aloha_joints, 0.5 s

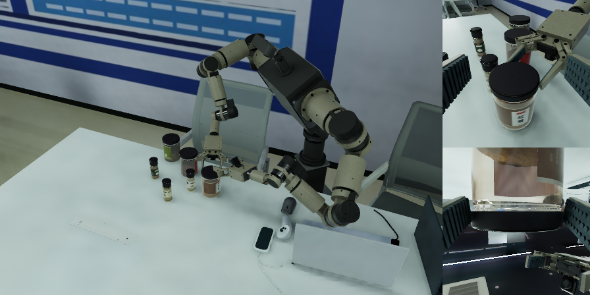R joints 20 103 124 74 132 41 -25, 438 83 106, 38 86 -34, -91 40 0, 73. L joints 4 50 124 108 85 55 25, 421 166 193, 32 -90 -29, -94 -34 0, 75. Camera 927 1531 1276, -29 -77 -56, -94 35 0
[0.068, 0.868, 2.168, 1.877, 1.475, 0.963, 0.433, 0.99, 0.343, 1.796, 2.159, 1.283, 2.301, 0.713, -0.442, 0.96]

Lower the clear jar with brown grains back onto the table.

[0.068, 0.868, 2.168, 1.877, 1.475, 0.963, 0.433, 1.00, 0.396, 1.794, 2.172, 1.322, 2.328, 0.703, -0.444, 0.42]
